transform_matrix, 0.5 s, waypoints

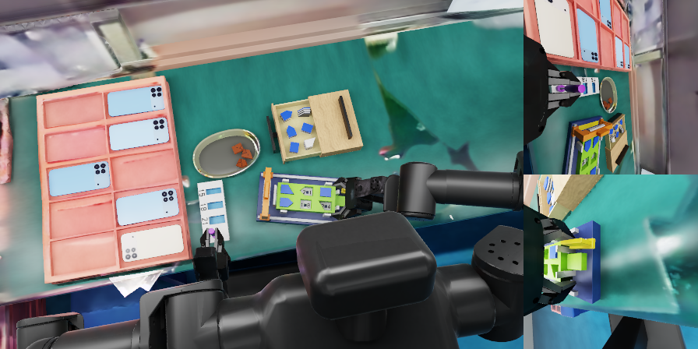R 258 -120 33, 10 46 -88, -98 22 1, 76. L 200 229 120, 85 -6 -53, -8 -100 -2, 15. Camera 65 122 1175, 25 -4 -97, -14 -99 0
right matrix: -0.196 -0.976 0.098 0.258 -0.862 0.219 0.457 -0.120 -0.467 0.005 -0.884 0.033; gripper: 0.076
left matrix: 0.528 -0.082 0.845 0.200 -0.058 -0.996 -0.061 0.229 0.847 -0.017 -0.531 0.120; gripper: 0.015

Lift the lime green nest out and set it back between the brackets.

right matrix: -0.196 -0.976 0.098 0.258 -0.861 0.219 0.458 -0.120 -0.469 0.005 -0.883 0.033; gripper: 0.063
left matrix: 0.529 -0.080 0.845 0.199 -0.055 -0.997 -0.060 0.230 0.847 -0.014 -0.532 0.109; gripper: 0.000
